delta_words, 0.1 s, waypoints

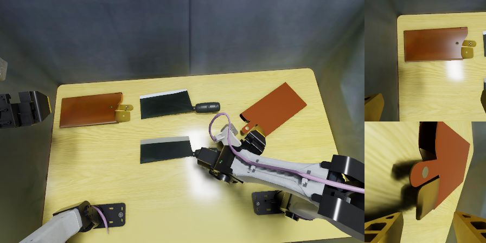R 234 648 126, 56 56 61, 40 -83 40, 48. L -354 401 151, -4 90 44, 100 0 10, 91. Camera 697, 0 96 28, 100 0 0

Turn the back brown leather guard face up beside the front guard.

R right 3 up 1 near 1 tipright 1 L left 1 up 4 away 6 tipaway 2 cw 1 open 1
